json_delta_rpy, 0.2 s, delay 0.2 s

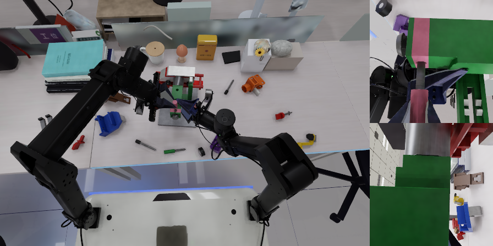R 374 -29 167, 57 82 0, 0 0 -100, 43. L 339 -10 229, -6 -72 -69, 100 -8 0, 15. Camera 32 -29 793, 39 -3 -92, -4 -100 1

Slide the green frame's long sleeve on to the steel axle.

{"right": {"grip": 0.00}, "left": {"position": {"x": -0.1, "y": 0.0, "z": -5.9}, "grip": 0.00}}
